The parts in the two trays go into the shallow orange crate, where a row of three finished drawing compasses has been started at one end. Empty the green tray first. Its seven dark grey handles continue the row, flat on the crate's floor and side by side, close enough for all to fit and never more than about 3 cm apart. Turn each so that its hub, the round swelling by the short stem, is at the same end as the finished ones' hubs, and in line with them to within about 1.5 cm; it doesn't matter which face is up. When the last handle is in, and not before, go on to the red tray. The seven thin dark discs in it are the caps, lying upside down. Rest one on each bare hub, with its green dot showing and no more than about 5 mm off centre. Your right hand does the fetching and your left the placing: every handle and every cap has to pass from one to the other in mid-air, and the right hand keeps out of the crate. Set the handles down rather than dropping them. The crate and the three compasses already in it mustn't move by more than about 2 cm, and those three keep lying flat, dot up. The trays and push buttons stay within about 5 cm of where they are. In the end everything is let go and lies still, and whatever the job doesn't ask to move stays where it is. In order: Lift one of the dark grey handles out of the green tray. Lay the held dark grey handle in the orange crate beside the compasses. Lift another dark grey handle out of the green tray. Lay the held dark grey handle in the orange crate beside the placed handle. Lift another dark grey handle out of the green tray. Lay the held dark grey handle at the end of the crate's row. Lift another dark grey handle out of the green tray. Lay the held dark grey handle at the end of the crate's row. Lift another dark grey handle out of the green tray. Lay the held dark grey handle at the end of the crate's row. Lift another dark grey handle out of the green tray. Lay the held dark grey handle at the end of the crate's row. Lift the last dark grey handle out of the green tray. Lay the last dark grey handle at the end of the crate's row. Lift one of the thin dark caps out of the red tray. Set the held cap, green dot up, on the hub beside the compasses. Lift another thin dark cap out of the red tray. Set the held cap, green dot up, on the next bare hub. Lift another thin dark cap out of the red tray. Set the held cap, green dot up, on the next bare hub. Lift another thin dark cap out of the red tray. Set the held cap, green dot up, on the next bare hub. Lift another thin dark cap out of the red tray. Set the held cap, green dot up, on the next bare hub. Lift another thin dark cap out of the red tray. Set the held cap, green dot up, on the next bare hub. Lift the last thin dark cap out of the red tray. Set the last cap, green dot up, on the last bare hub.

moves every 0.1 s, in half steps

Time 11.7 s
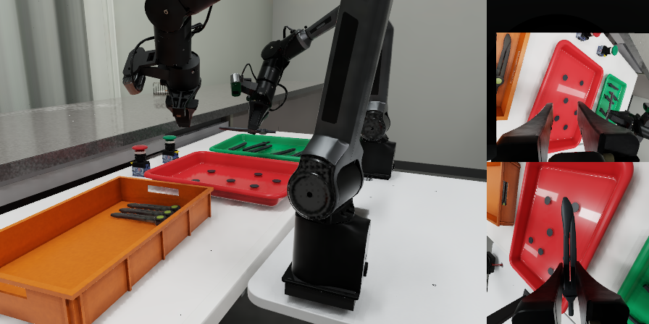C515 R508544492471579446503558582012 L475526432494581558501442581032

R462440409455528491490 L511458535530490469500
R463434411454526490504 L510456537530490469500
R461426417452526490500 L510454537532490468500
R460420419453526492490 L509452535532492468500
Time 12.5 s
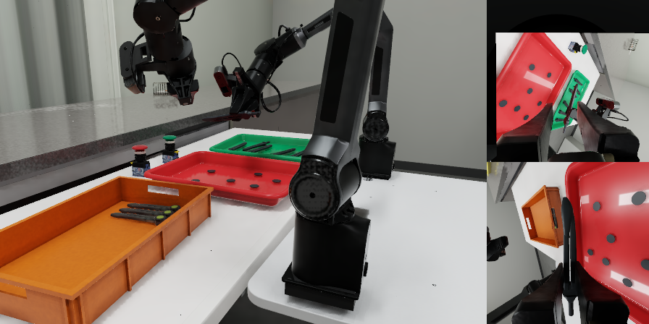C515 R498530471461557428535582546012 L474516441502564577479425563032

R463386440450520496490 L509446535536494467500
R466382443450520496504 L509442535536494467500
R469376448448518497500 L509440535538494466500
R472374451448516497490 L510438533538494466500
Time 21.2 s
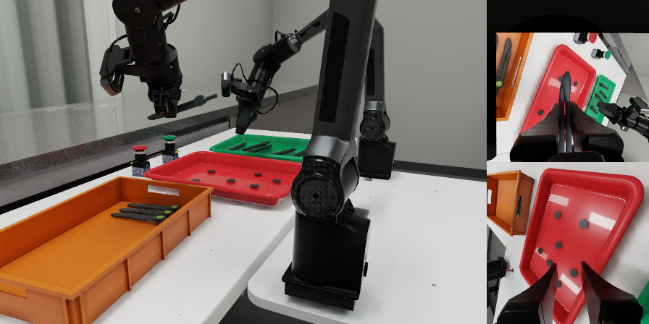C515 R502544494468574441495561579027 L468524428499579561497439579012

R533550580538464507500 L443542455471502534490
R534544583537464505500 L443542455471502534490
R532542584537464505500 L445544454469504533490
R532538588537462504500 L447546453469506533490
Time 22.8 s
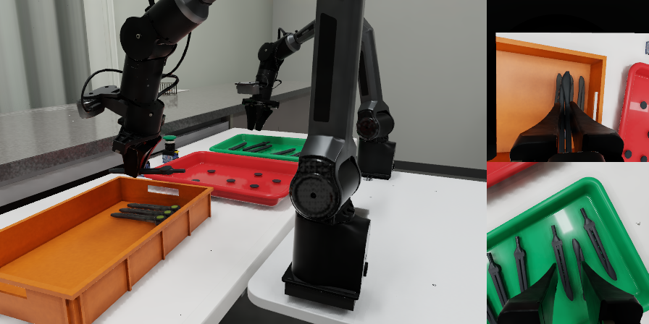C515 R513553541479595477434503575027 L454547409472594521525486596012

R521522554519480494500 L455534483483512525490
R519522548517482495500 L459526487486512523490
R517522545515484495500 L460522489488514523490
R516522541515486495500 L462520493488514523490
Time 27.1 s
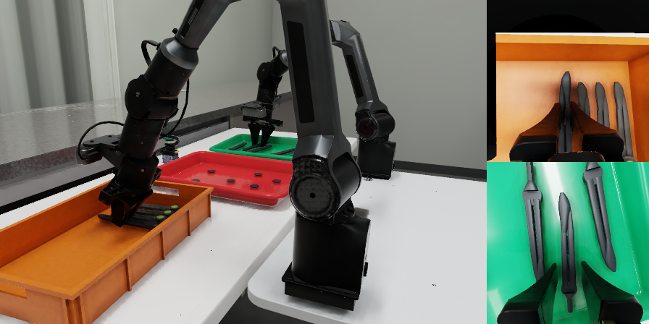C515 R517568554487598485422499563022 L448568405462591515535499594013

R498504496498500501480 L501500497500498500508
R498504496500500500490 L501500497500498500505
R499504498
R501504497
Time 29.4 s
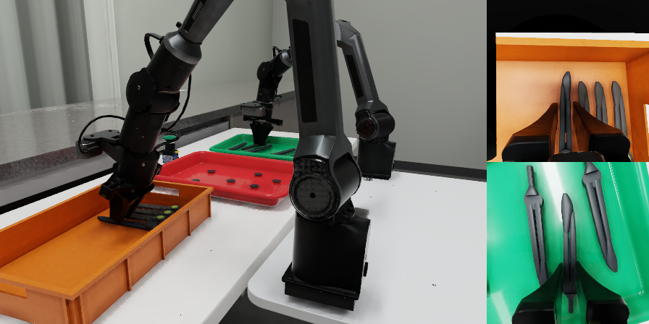C515 R517567552487598484425501566012 L449564405462591514534500594020

R474394455492536508500 L501434506505496496500
R466392438489542509490 L503428512510492493500
R463414427482542508490 L511432519517488488500
R464434418476540506504 L516436526521486484500
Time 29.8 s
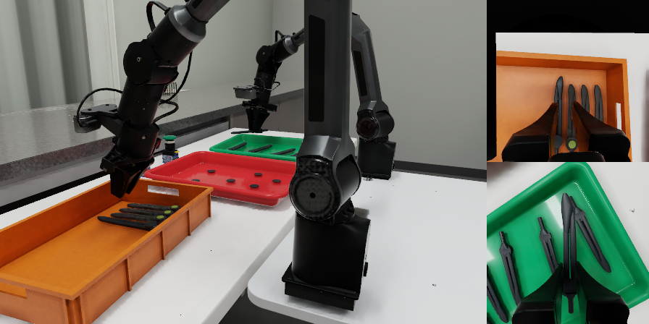C515 R511555543480596482441503581012 L450553407464591518530493595020

R474456435480528504500 L513456520518490486500
R475466432477526502490 L515460524518492486500
R472470425474528500490 L518460527521492482500
R476472436477524502504 L515466524518492486500
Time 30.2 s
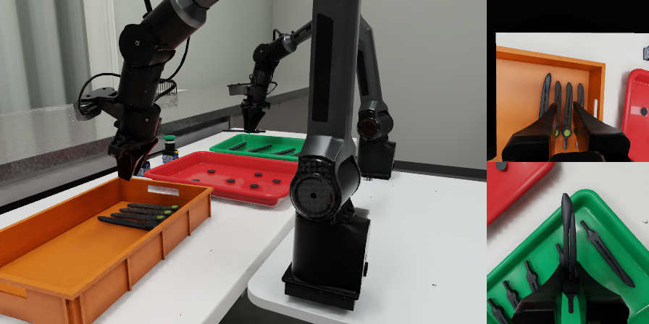C515 R508553533478594474455514588012 L452547411470592526524481595020

R474472431474524500500 L518464527520492485500
R468472422472526501490 L521464532522492481500
R475472437477522502490 L517470528519494483500
R472470431474524500504 L519468533521494482512
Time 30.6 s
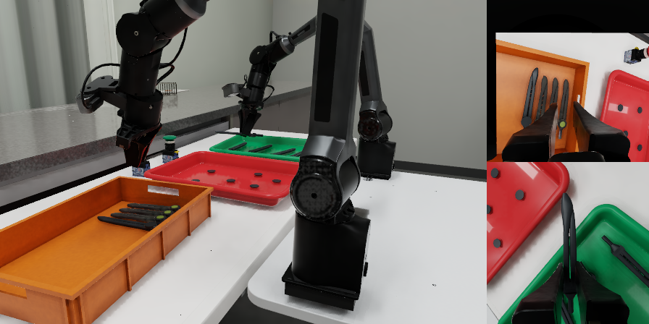C515 R504553522477591464467527590012 L455542414475591533519471594023

R467466425470524500500 L522464536524494481512
R472466440477522502490 L520470531521494482506
R472462436474524500490 L522468534522494481500
R470458426469524498504 L525466537525494478500
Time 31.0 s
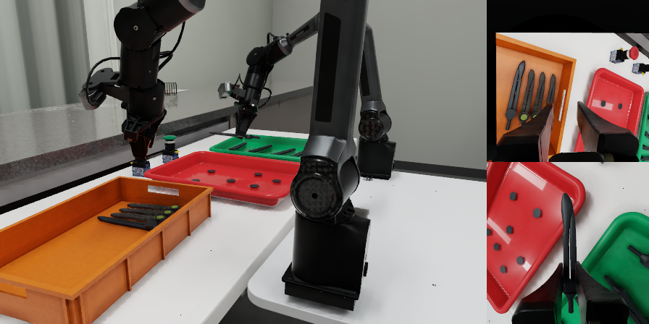C515 R501552512475586456479539589012 L458538418481589541513461591031

R472460442474520500500 L521472532521496482500
R472454436471522499490 L522468536522496480500
R470450426467524499490 L524464540525494478500
R476452441473520499504 L522470534522496480500
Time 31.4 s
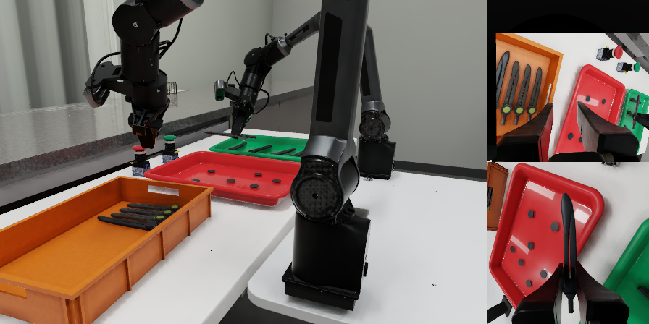C515 R497550502472581448493552585012 L460534422486586549507451587031

R474446435471520499500 L523466538525494478500
R472438427467522499490 L527462541528494475500
R477444442471518499490 L522466536523496479500
R475438439469520498504 L524462540525496478500
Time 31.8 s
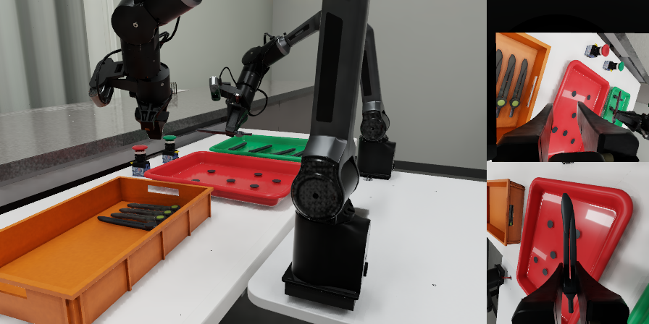C515 R494546493470575441505563578012 L462531426491582557500443582031

R474430431464522498500 L526458543528494475500
R478436444470518500490 L525464537525496478500
R478428440467518499490 L527458541526496475500
R477422433464520498504 L527454543530496474500
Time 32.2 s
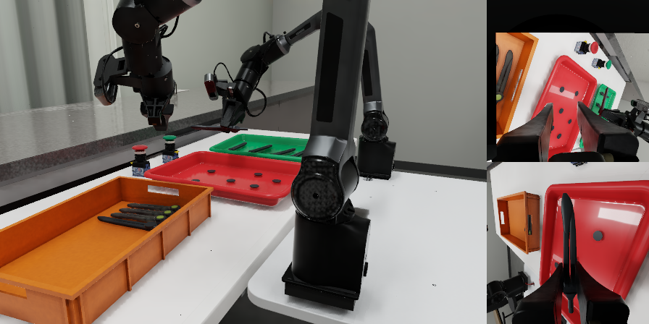C515 R492541485466568435516572567012 L464527430494577564494436577031

R481430447470516500500 L525460537526496475500
R480422445467518499490 L525456542528496475500
R479412437462520497490 L528450544531496471500
R479398433454524494490 L532442547536496467500
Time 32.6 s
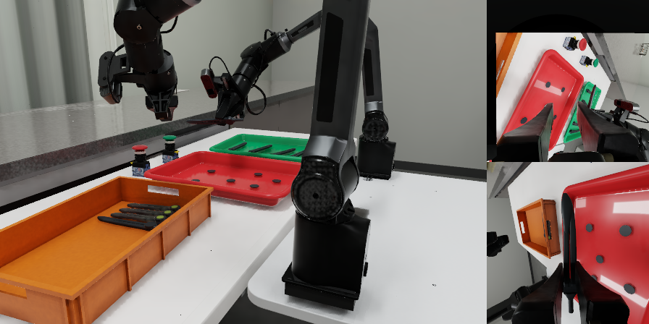C515 R489534477462560430528580553012 L466523435497570571486429569031

R479390433452524495490 L533438551539496463500
R482384438449522494490 L531434552539496463500
R485380441449522494490 L531434550539496463500
R487376447447520495490 L531434550540496463500
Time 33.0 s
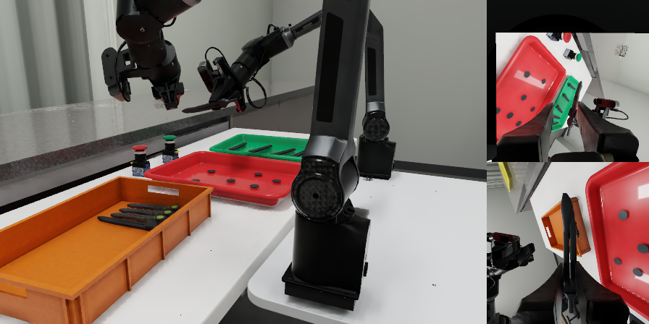C515 R486523468456547424541586530012 L467516440500559581474422557031

R490372448447518495490 L532432549540498463500
R492372451446516495504 L535432550542498462500
R493374455448514497500 L536436547540500463500
R495396465461510500490 L534448538532502468500
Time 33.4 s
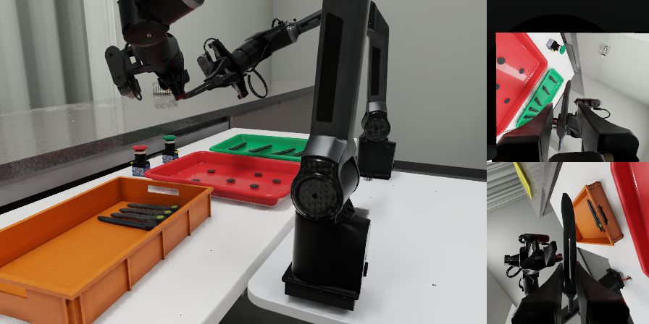C515 R485511462450533420550586505012 L469509445502546589462418543031

R497404469463508501490 L532448534531504471500
R498408470466506502490 L530450533529506472500
R498408470467506504490 L529450531529506472500
R500414474469504505504 L530452528527506473500
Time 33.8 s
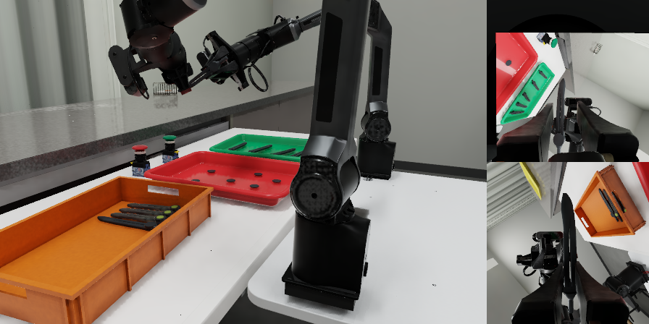C515 R483505458447525419554583491012 L470506448502539592456418536031

R500420476472502506500 L529456527526506474500
R501426478475502507490 L528460525524508476500
R503430477476500506490 L528462523523508479500
R504430479477500508490 L525462522523508479500
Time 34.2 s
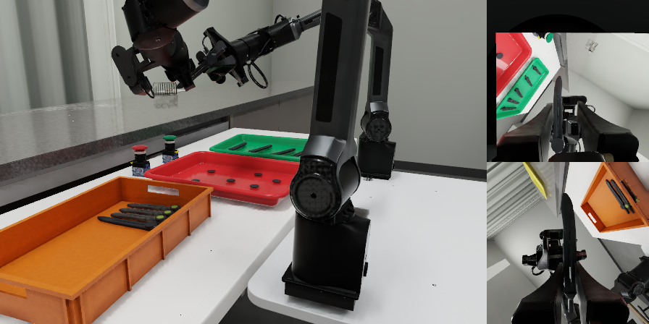C515 R482502456445521419556581482012 L471504450502535594452418532031

R504430479477500508504 L527462521523508479500
R504430479477500508500 L525462522523508479500
R506434484482500508490 L524466520522508480500
R508438488484498509490 L522468516519510483500
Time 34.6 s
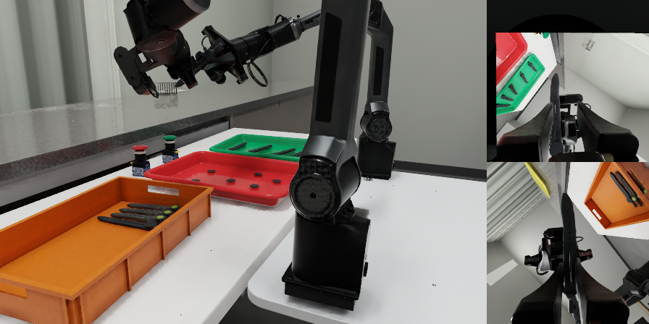C515 R482500454444518419558578477012 L471502451503532595450418529031

R509440492488498512490 L522470515517510484500
R509442492488496512490 L521472513517510484500
R509442492488496512504 L521472513518510486500
R509442492489496514500 L521470513518510486500
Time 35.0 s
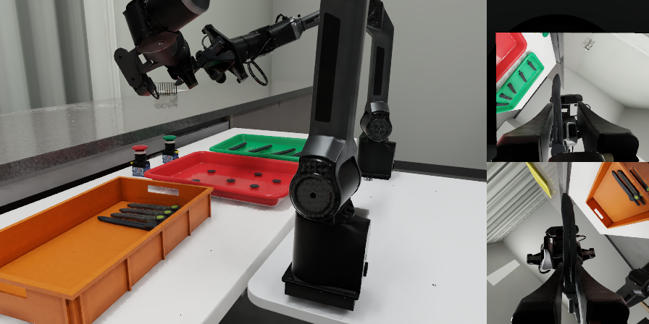C515 R481499454443516419557578475012 L471502452504530595448419528031

R509450492491496510490 L520472511514508487500
R508462492495494509490 L518476507511508491500
R505478496498496505490 L512482503507506495500
R503490497499498503504 L507488501505504498500
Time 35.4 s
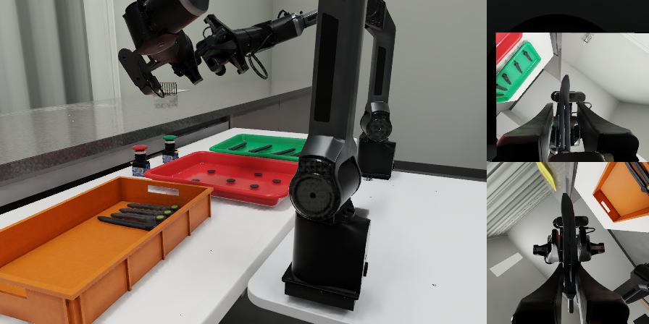C515 R482493453444511418554580474012 L474500453508525596445420526031

L503494501
R498500501500500500490
hold
hold
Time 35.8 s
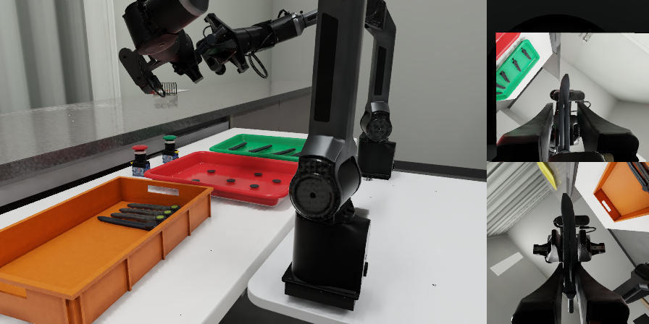C515 R482493453444511418554580474012 L474499453509524597445420525031

R498502501500500500504
hold
R500504500500500500490 L502502505
L503502512
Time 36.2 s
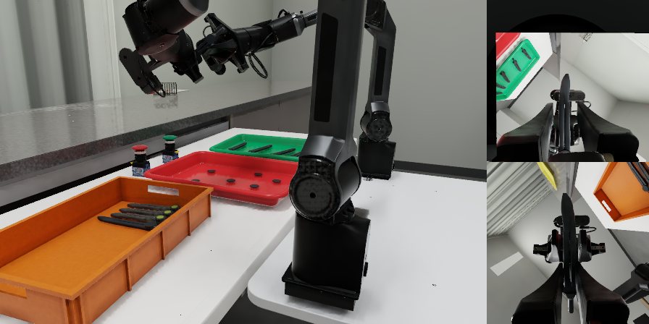C515 R482493453444510418554580474012 L474499453509524597445421525031

L505504515
R500504500500500500504 L503504516
L499502513
R500504500500500500490 L499502512
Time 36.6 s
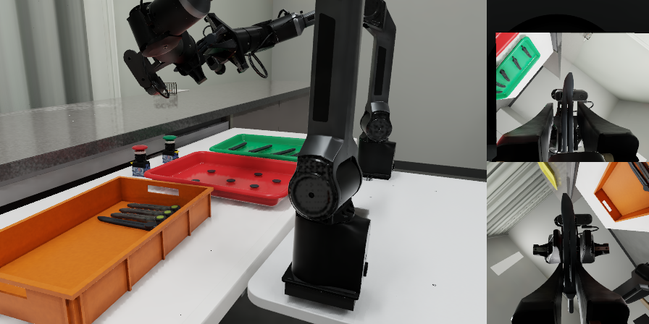C515 R482492453444510418554580474012 L475500456510524597445421525031

L500500511
R500504500499500498504 L500500511
R500504500 L500500509
R500504500499500498490 L496500506
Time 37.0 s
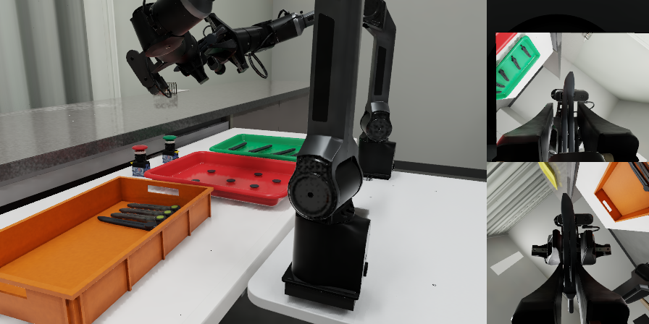C515 R482493453444510418554580474012 L476500457510524597445421525031

L495500502
R500502500499500498504 L496500502
L496500502
R500500500500500500490 L496500502499496503476
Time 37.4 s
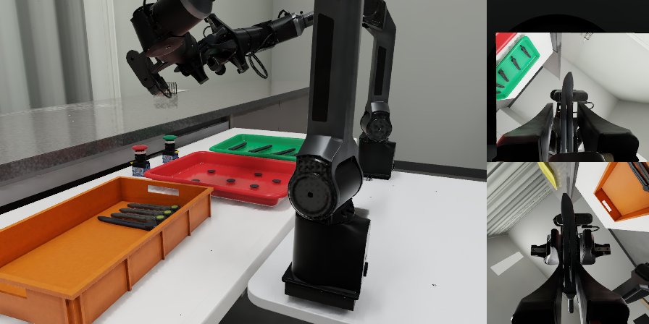C515 R483493453444510418554580473012 L476500457509524597445421525026

L497500499499498503476
R500500500500500500504 L497498499499498503488
L499500498499500503495
R498500501500500500490
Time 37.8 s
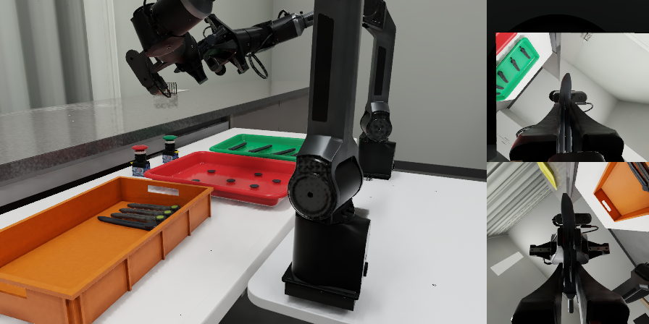C515 R483493453444510418554580474012 L476500458509524597445420525012

hold
R498500501500500500504
hold
R500500500500500500490
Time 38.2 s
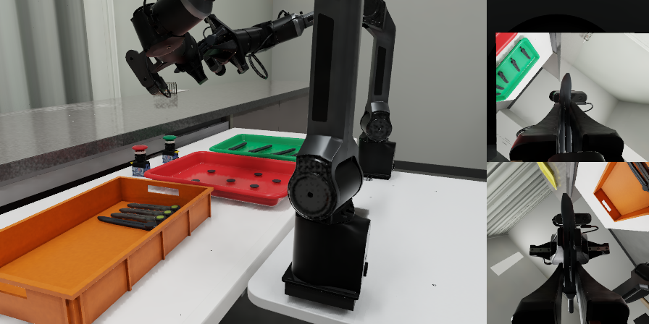C515 R483493453444510417554580473012 L475500458508524597445420525012

hold
R500498500500500500517
R500498500500500500517
R500498500500500500512
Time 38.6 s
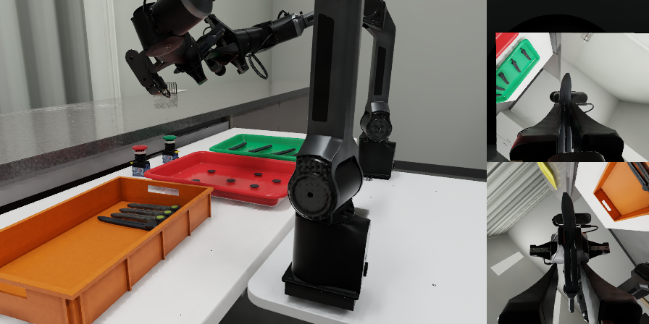C515 R483493453444510417554580473027 L475500457508525596446420525012

hold
hold
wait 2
R503506516505504496500 L494502487498500501490
R507512532507508490500 L489506474496498506490
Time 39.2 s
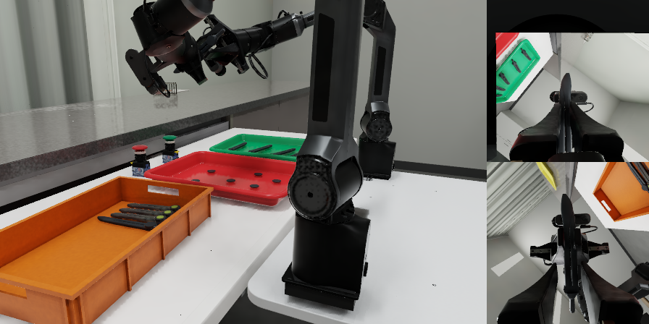C515 R482494454444511418555579473027 L475500457508525596446420526012

R513524555512514482500 L493520468488502512490
R520532570516518478500 L498536466481504517490
R523546577519520470500 L510552474474510520490
R522556580520522467500 L515560480472514521490
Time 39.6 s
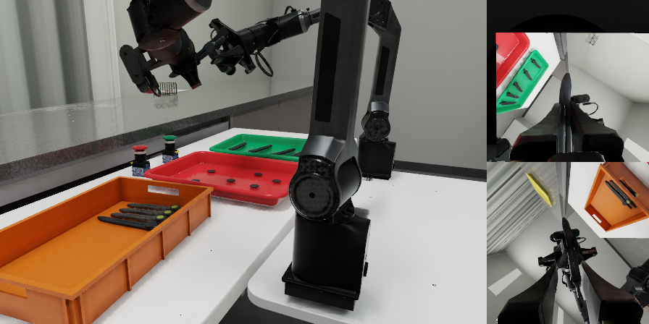C515 R485497464440524424562574474027 L475504452507535593456417535012

R517548563517518473500 L511552486476510515490
R517552563518520472500 L509552490475510518490
R516556567519522470500 L508554492474512520490
R513548555517518475500 L505546496478508519490
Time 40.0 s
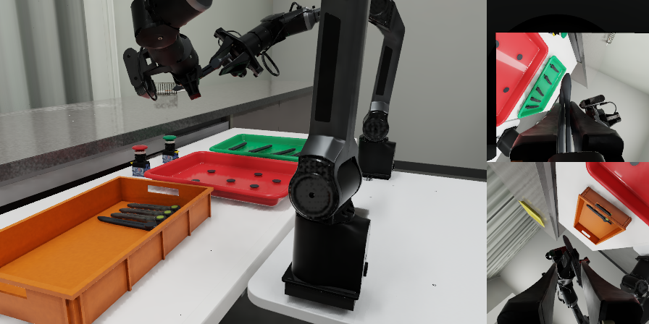C515 R488504473439540432571566475027 L477511450510548587467419548012

R511552561518520472500 L495550489477508521490
R513556569520524471500 L488556483473506523490
R509546560518520477500 L487548486478504520490
R509546566520522476500 L479552477475504522490
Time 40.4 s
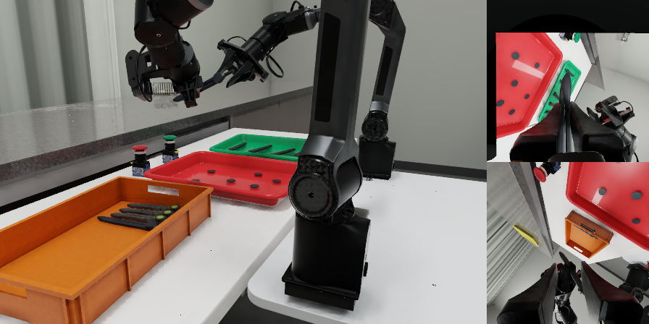C515 R491512481441554440579556474027 L477516447509558581479422559012

R510550572522524475500 L468556466472504525490
R508544564519522479500 L469550470477502521490
R510548568521522478500 L458552459473500523490
R511552576524524474500 L449556448470498526490
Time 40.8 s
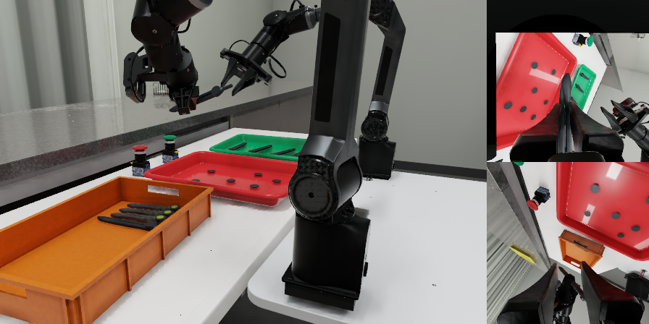C515 R494518489445567450583547471027 L475522442507569572490428569012

R508544568522520480500 L451550454475496522490
R510550572524522476500 L449550448473498523490
R512560578525522472500 L446552441470500526490
R507552571523520477500 L452546449474500525490
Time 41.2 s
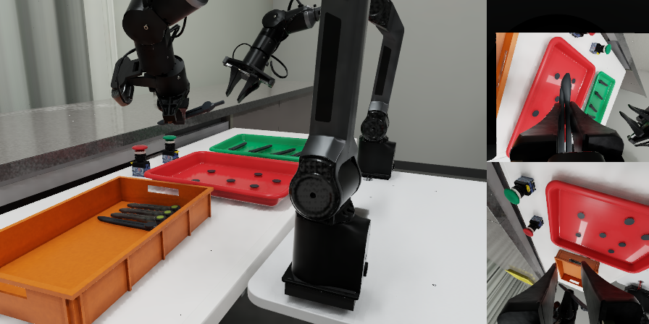C515 R497524497452578460587537467027 L471528433502578562498438578012

R512556578524522474500 L450548446472500525490
R515558583527524473500 L446550443469502529490
R511550574523520479500 L452544451474502525490
R514552577526520475500 L447546445472502525490
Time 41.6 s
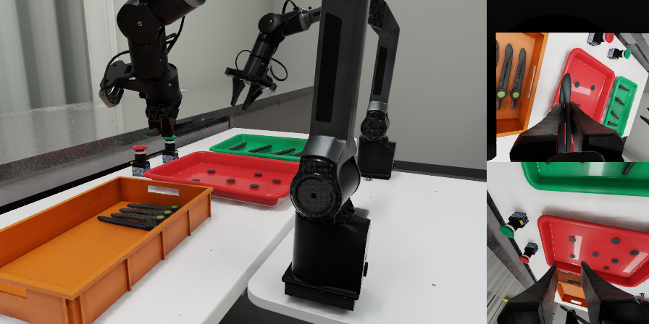C515 R500531505461587471588527461027 L467532426496585552507448585012

R519556583527520473500 L443548440469502529490
R515548574525518478500 L449544448473502527490
R519552579529518476500 L445548443471504528490
R524556584532518473500 L440552437468504532490
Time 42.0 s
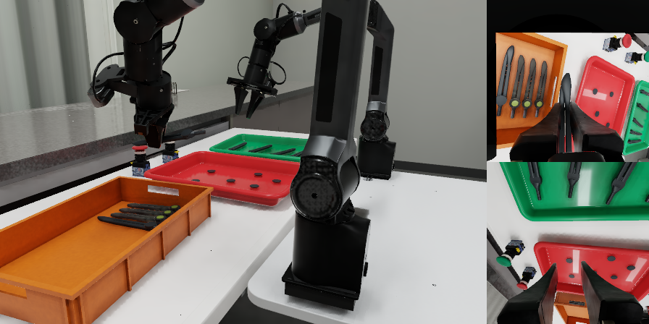C515 R504538512472594481588517455027 L462537419488590542514460591012

R520546574528516479500 L445546445473504527490
R524550579529516476500 L440546443470504531490
R526554585532516473500 L437548440469506533490
R522546575529514476500 L443542449474506531490
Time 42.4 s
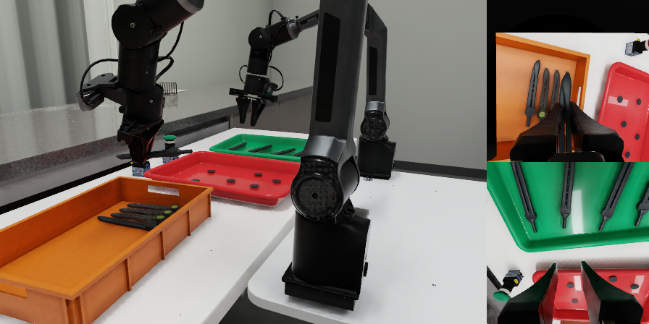C515 R507546520484598491585509447027 L457542411479593530521474594012

R527546576531514476500 L443546449474508531490
R528544573530512478500 L444546452474510531490
R527544571530510478500 L443546455474512531490
R520534561525506482500 L452536464479510527490
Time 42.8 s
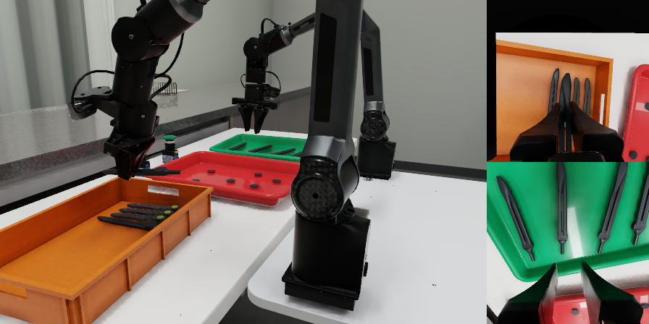C515 R511552526495600499581503441027 L452547405472594521526486596012

R520528557524502485500 L457534471484510522490
R519524553523500488500 L461534476485512522490
R518522551523500488500 L464534479487512521490
R516520547522500490500 L467530480487512521490
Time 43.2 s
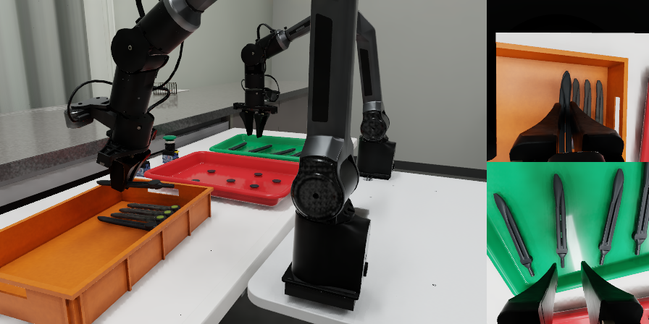C515 R513555529501600503578501438027 L450551403469593518528491596012

R516520546520498491500 L468526481488512518490
R516518546520498491500 L467524484488512518490
R516520546520496491500 L469524483488512518490
R516520546520496491500 L469524485489512520490
